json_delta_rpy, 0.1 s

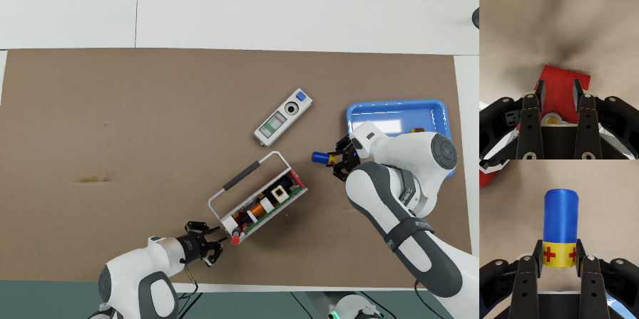R 531 -291 61, 5 30 -95, 99 -15 1, 35. L 299 55 60, 15 -61 -78, 76 58 -30, 37. Camera 440 -9 867, 11 1 -99, 1 -100 0

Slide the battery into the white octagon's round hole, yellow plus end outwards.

{"right": {"position": {"x": -0.6, "y": 4.9, "z": -1.3}, "rotation": {"roll": 0.0, "pitch": -0.1, "yaw": 4.1}, "grip": 0.00}}
